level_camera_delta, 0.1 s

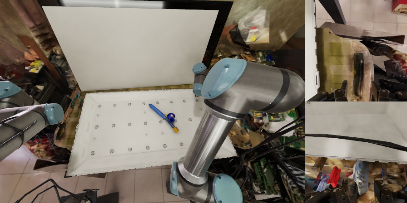R 528 682 556, 71 70 -7, -4 15 99, 50. L -501 672 274, 0 100 0, -100 0 -7, 48. Camera 751, 6 82 57, 100 -7 0

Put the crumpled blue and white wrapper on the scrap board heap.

R507515498500500500500 L500500500500500500499
